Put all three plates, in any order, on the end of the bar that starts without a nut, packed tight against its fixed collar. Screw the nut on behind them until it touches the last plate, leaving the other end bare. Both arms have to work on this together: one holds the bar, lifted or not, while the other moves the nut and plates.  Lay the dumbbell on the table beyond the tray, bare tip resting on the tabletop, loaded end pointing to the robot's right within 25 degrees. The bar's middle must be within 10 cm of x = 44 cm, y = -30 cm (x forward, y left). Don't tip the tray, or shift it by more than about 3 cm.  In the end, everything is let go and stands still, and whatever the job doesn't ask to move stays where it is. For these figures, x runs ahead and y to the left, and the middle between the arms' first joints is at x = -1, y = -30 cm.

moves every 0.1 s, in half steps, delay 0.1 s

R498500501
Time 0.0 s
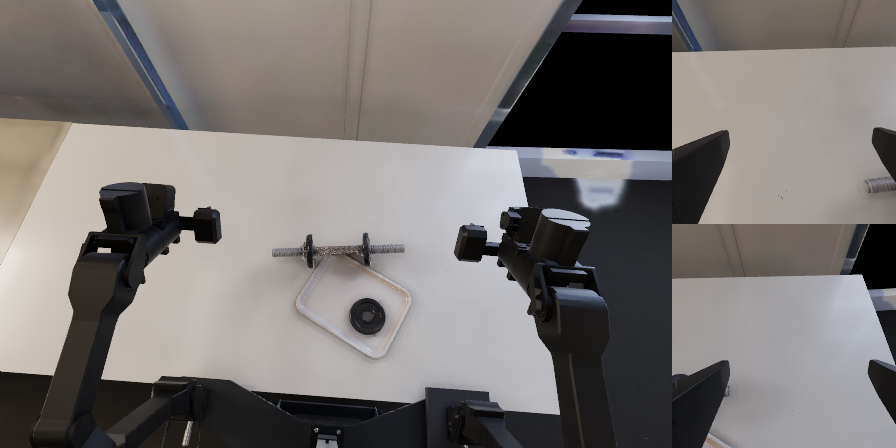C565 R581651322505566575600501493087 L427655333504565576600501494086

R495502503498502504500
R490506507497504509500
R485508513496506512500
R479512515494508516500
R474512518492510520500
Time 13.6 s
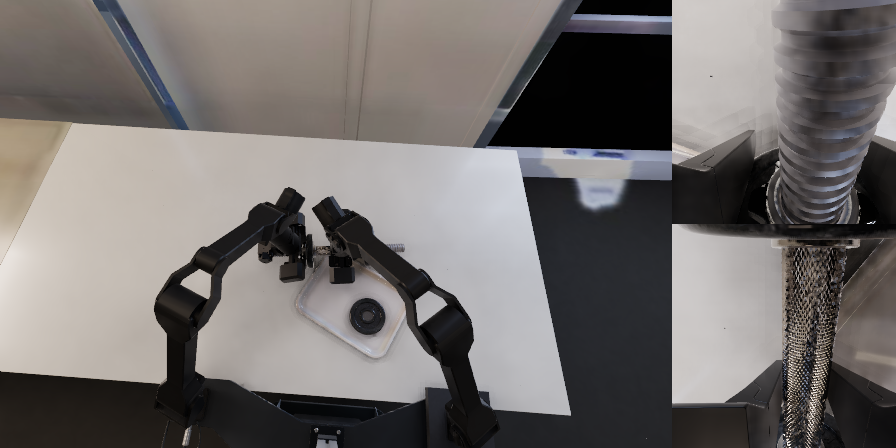C565 R504722335487597523505524403021 L483726332533594496496505600055

L500462510
L499422503
L502438492
L501476480
L499502471
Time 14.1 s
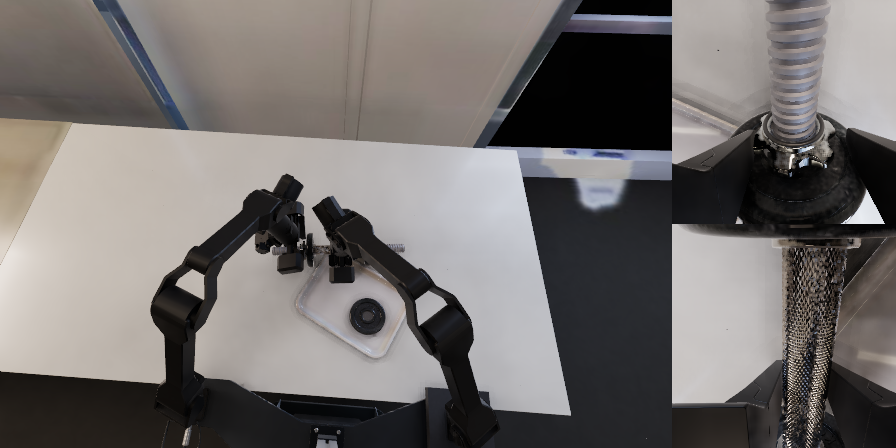C565 R504722335487596524504524403021 L483716333533594496496505600055

L498502477
L500510490
L501524497
L501532497
L499534496
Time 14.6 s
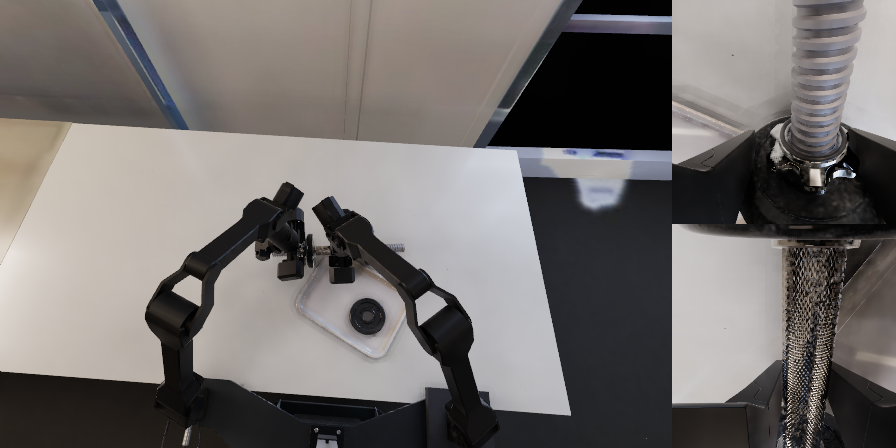C565 R504722335487596523505524403021 L483719330533594498496504600055

L499532496
L501530497
L499526498
L500512510
L498504521
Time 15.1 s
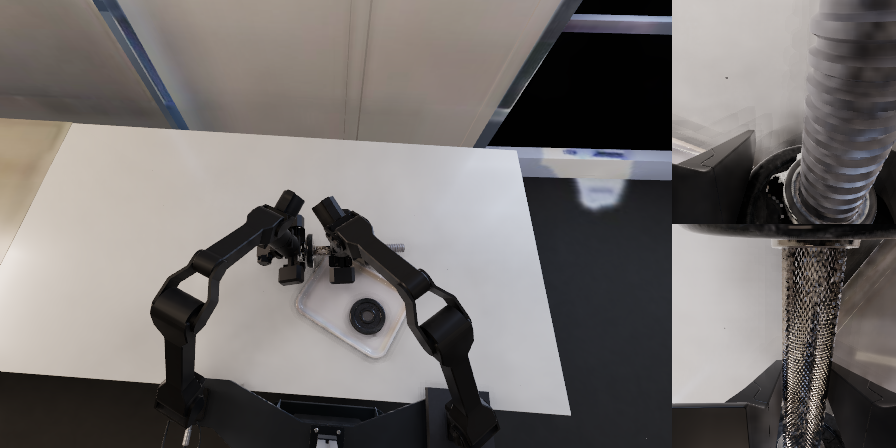C565 R504722335487597523505524403021 L482726329533594496496505600055

L497500531
L497500524
L498460511
L497422502
L499438491
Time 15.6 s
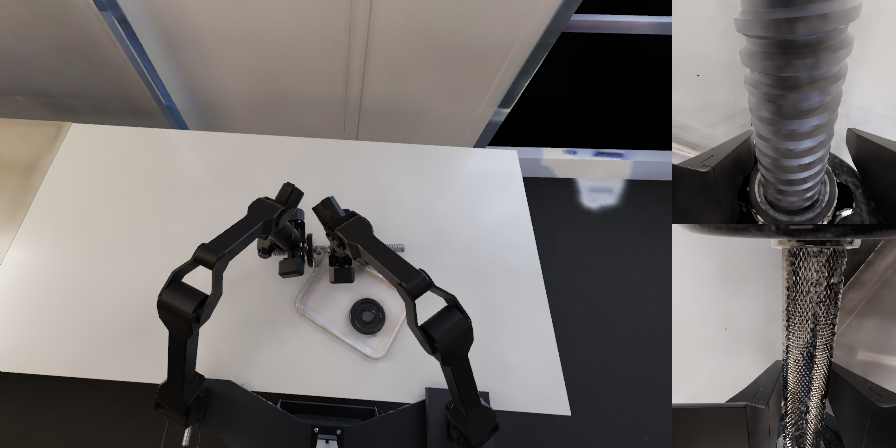C565 R504722335487596523504524403021 L482723333533594495496507600055

L501476480
L501504470
L500502476
L500510490
L499524496
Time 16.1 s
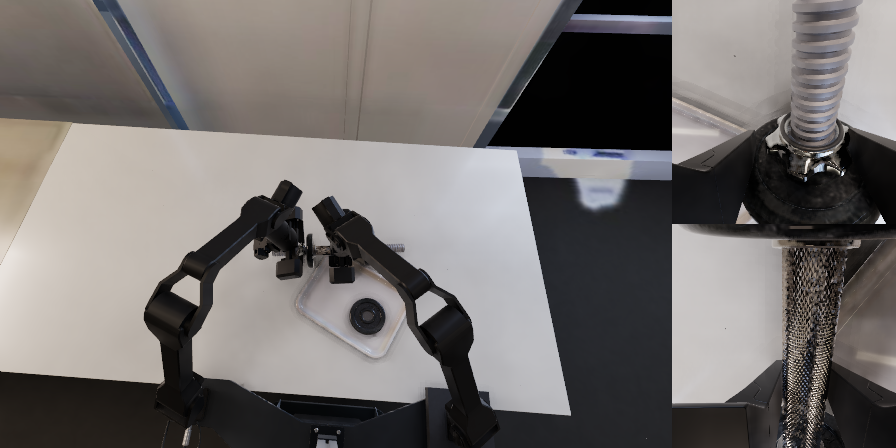C565 R504722335487596523505524403021 L482717330533594498496504600055

L499532496
L499534496
L498534497
L499532498
L498526497
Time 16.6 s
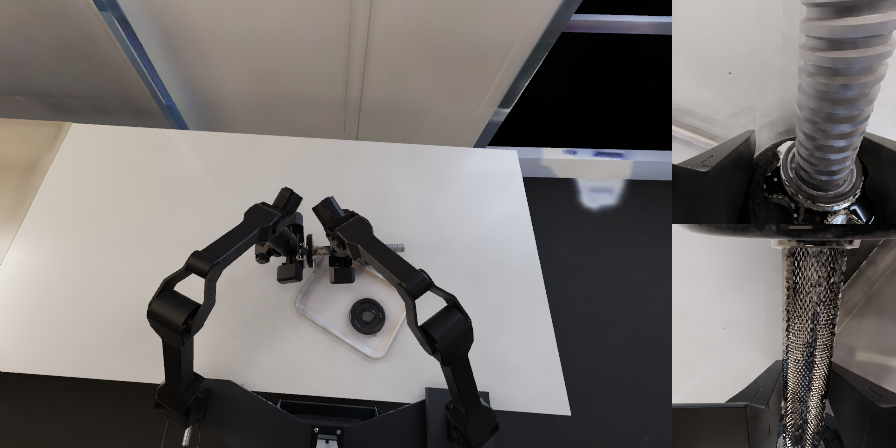C565 R504722335487597523505524403021 L482724330533594497496505600055

L500512510
L499504523
L499500530
L498500521
L497462509
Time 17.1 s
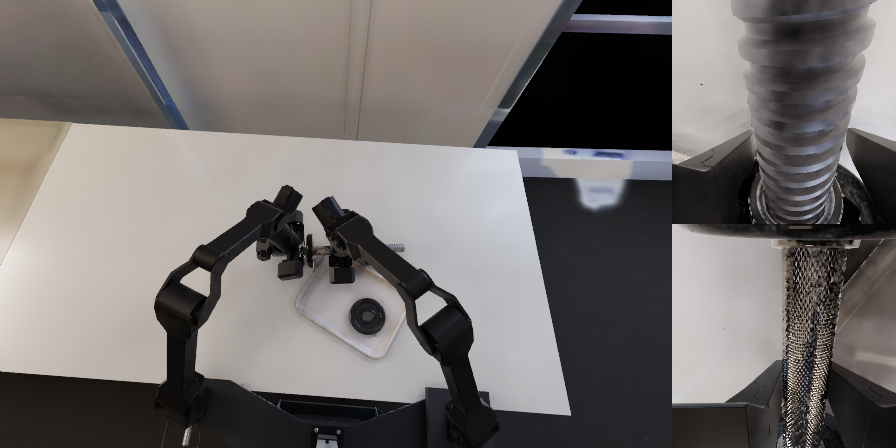C565 R504722335487596523505524403021 L481726333533594496496505600055

L498422504
L500440493
L501476480
L499500471
L500502476
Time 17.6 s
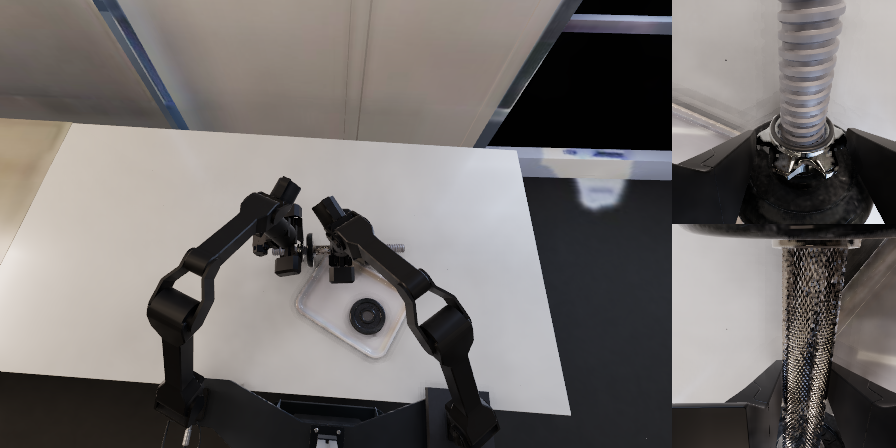C565 R504722335487596523504524403021 L481717331533594496496505600055

L499512491
L499524496
L499532496
L499534496
L501532497
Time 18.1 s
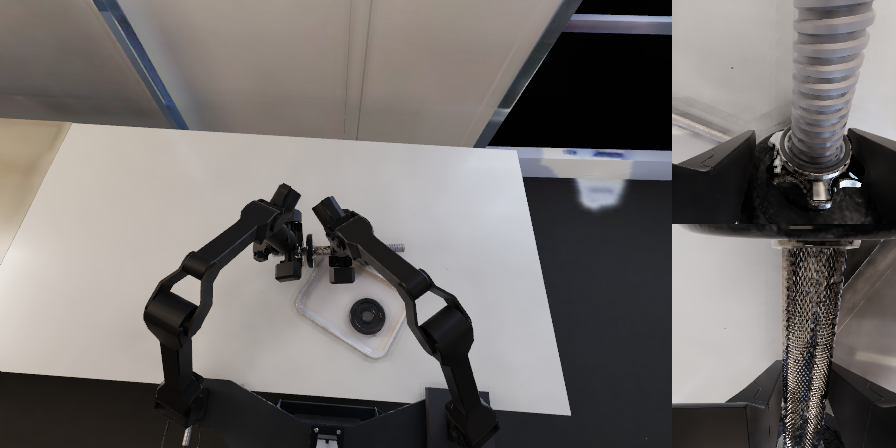C565 R504722335487596523505524403021 L481721330533594498496504600055

L499532496
L499524498
L498514511
L499504523
L497500531
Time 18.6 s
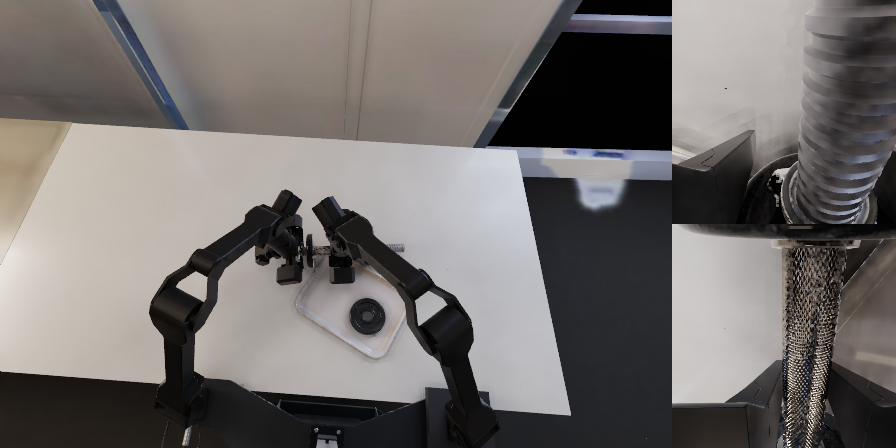C565 R504722335487597523505524403021 L481726330533594496496505600055

L497500524
L500462510
L498422501
L499438491
L498476480
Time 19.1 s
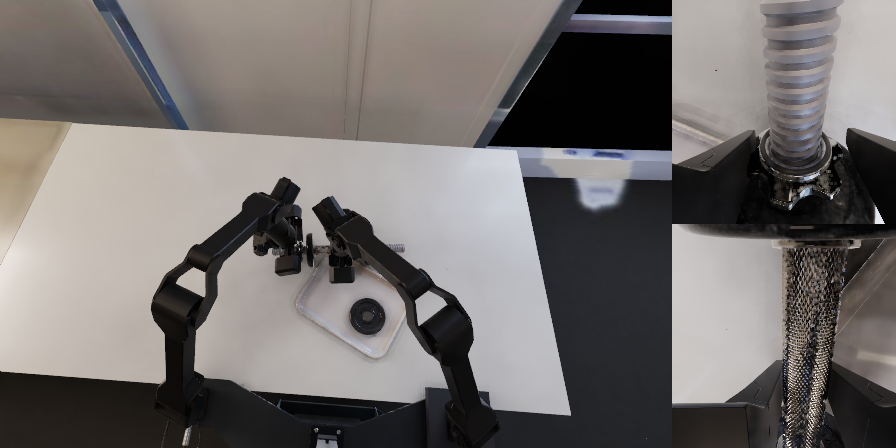C565 R504722335487596523504524403021 L481718333533594496496506600055

L498504470
L501502477
L500510490
L499524496
L498532497
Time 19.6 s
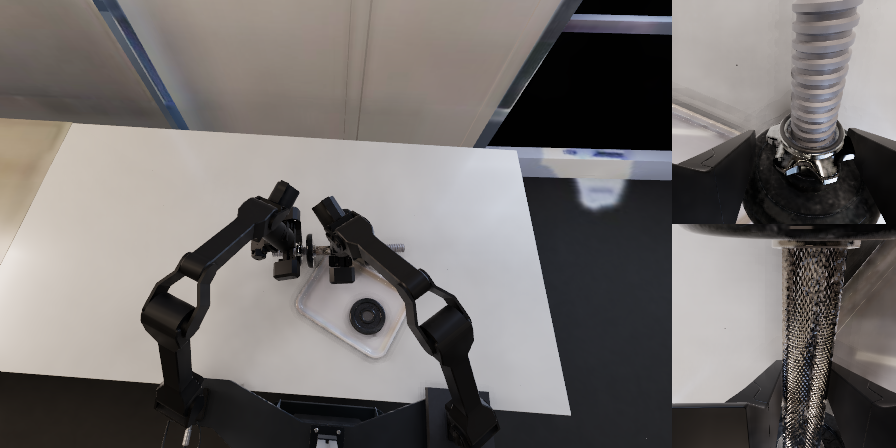C565 R504722335487596523505524403021 L480718330533594498496504600055

L501532497
L499534496
L501532497
L501526497
L500512510
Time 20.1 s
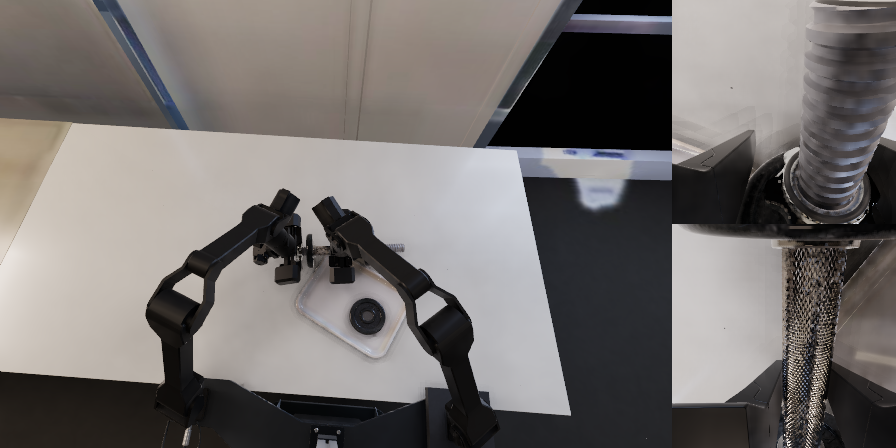C565 R504722335487597523505524403021 L480725329533594497496505600055

L496504522
L499500530
L497500524
L498462511
L498424501
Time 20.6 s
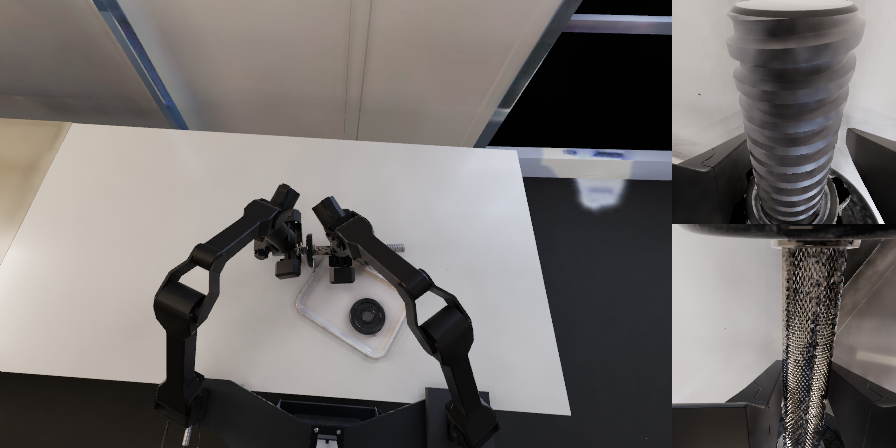C565 R504722335487596523505524403021 L480726333533594496496506600055

L499438491
L500476478
L499502471
L500502478
L500512490
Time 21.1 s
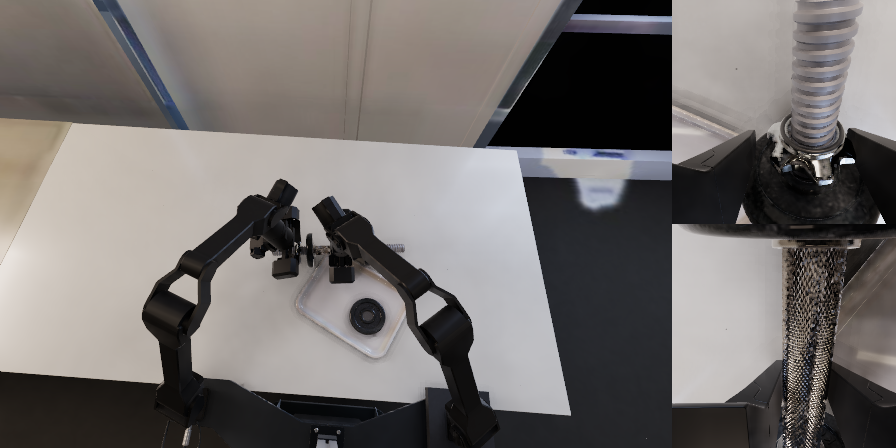C565 R504722335487596523505524403021 L480717330533594497496505600055

L501524494
L499532496
L499532496
L499532496
L501532497
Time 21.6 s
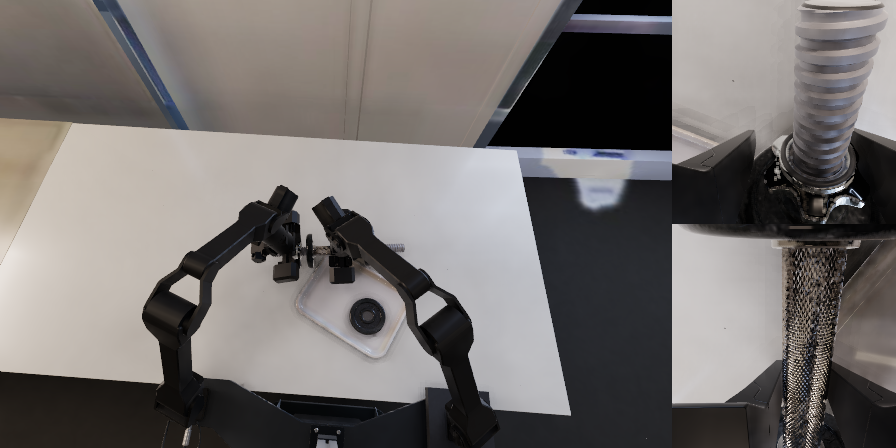C565 R504722335487597523505524403021 L479722330533594497496504600055

L499526498
L500514510
L497504524
L497500531
L498498521
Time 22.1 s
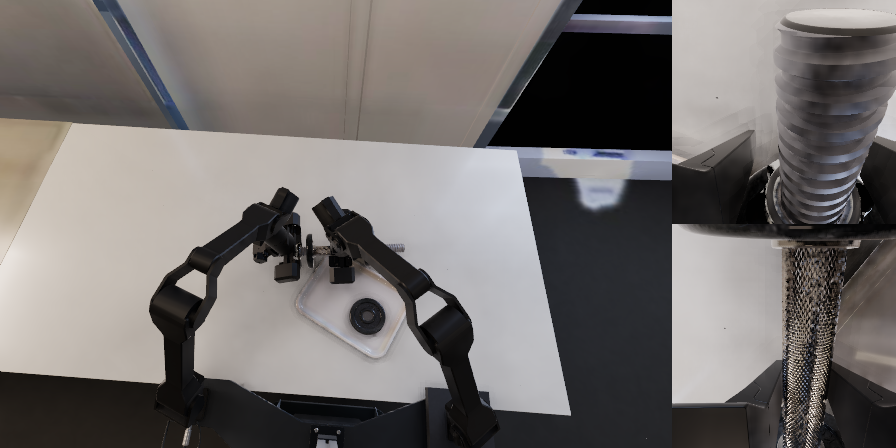C565 R504722335487597523505524403021 L479726332533594496496505600055

L498462508
L499424503
L500440493
L498476477
L498502470
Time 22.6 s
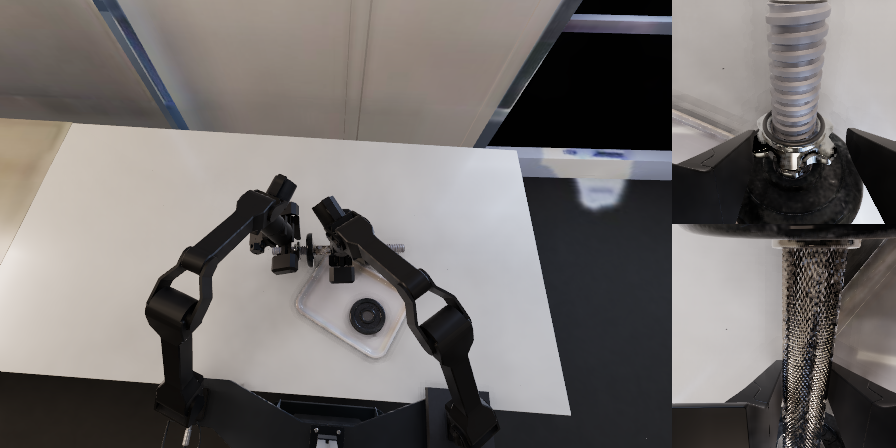C565 R504722335487596523504524403021 L479717333533594496496505600055

L500502478
L499510491
L499522496
L499532496
L499534496
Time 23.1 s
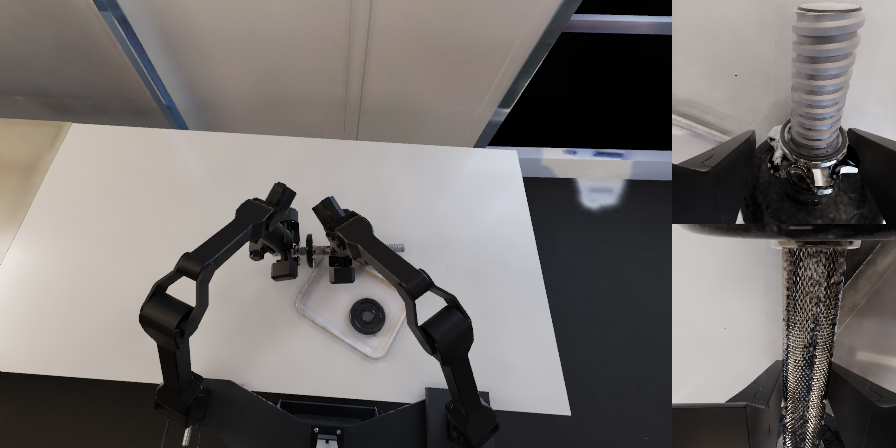C565 R504722335487596523505524403021 L479719330534594498496504600055

L498534497
L499532498
L501524497
L498514508
L497502524
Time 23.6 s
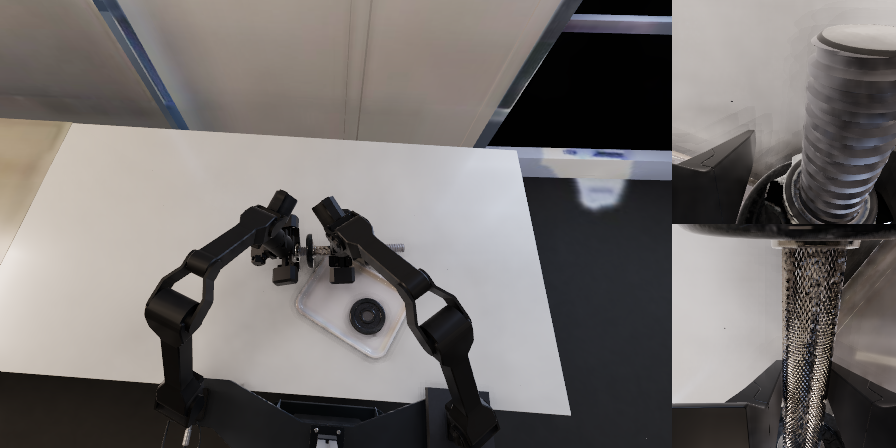C565 R504722335487597523505524403021 L479726329533594496496505600055

L499500530
L499498523
L500462510
L497424502
L499438491
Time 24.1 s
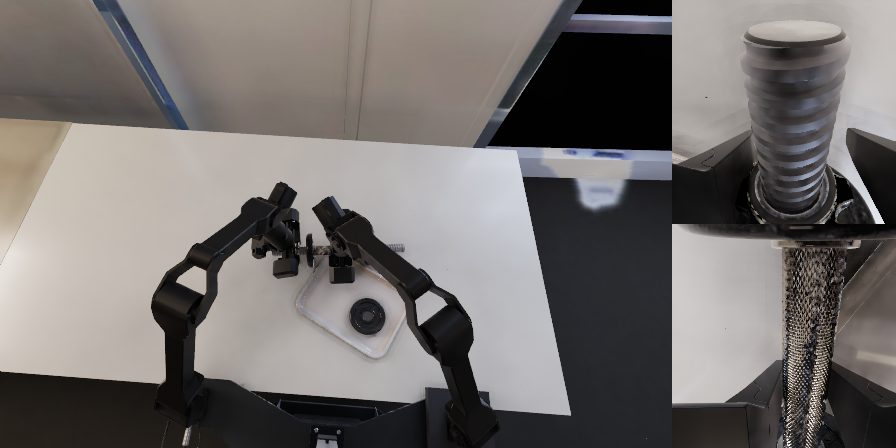C565 R504722335487596523504524403021 L478723333533594495496507600055

L500476478
L499502471
L501502477
L499510491
L499524496
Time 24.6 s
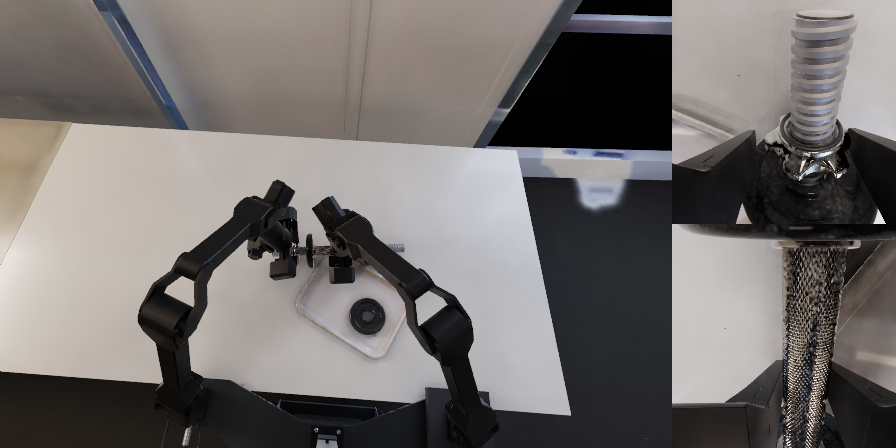C565 R504722335487596523505524403021 L478717330533594498496504600055

L499532496
L501534497
L501532497
L501532497
L501524497
